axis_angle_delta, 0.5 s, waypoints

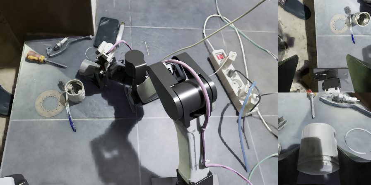R 404 63 24, 41 90 -18, 91 -42 -1, 56. L 272 275 303, 45 -2 -89, -1 -100 1, 87. Camera -3 -3 711, 42 -13 -90, -6 -99 12

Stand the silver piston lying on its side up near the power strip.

right position: -0.3 -1.6 5.1; rotation: -0.83 0.55 -0.05 11.9; gripper: 1.5
left position: 0.0 0.0 0.0; rotation: 0.06 -0.96 -0.26 0.1
